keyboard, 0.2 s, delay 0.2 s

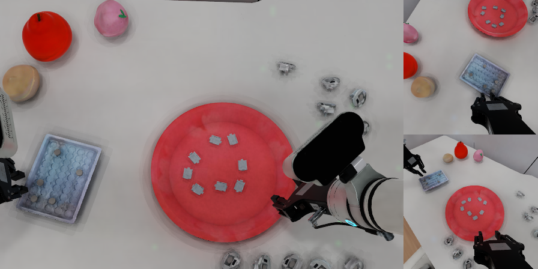R 132 698 182, -31 90 30, 73 2 68, 40. L -289 734 205, 19 98 7, 32 0 -95, 19. Camera 780, 0 93 36, 100 0 0

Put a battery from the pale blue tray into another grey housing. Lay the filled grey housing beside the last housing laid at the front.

R> d13 w22 k1 e4 x1
